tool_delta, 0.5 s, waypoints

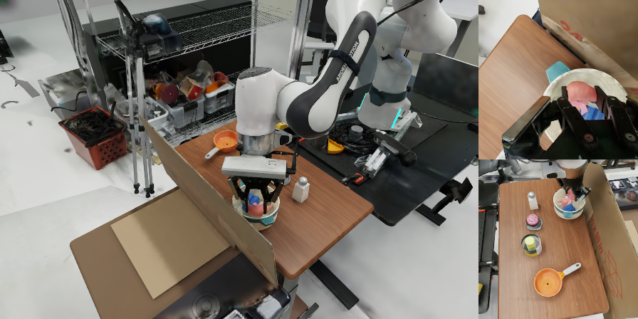R 44 597 496, 3 97 -25, -98 8 17, 42. Camera 655, 0 66 75, 100 0 0

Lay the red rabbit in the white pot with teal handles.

R503503508500501500460
